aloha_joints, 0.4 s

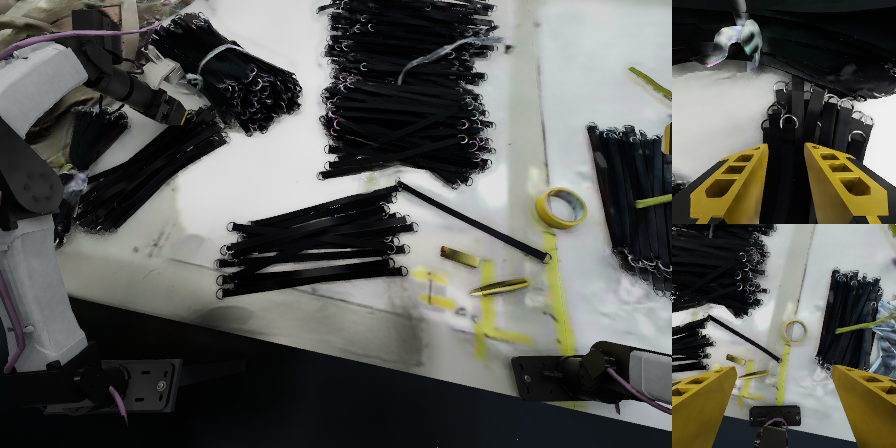R joints -13 78 97 -84 -5 -10, 275 -447 303, 43 0 -90, -2 -100 0, 94. L joints 4 144 128 -51 15 32, 578 394 57, 40 -23 -89, -52 -86 -1, 36. Camera 51 20 578, 40 -1 -91, -2 -100 1
[0.065, 2.507, 2.236, -0.894, 0.258, 0.556, 0.38, -0.219, 1.361, 1.697, -1.465, -0.090, -0.182, 1.00]

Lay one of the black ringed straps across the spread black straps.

[0.060, 2.517, 2.238, -0.898, 0.280, 0.567, 0.38, -0.219, 1.361, 1.697, -1.465, -0.090, -0.182, 1.00]
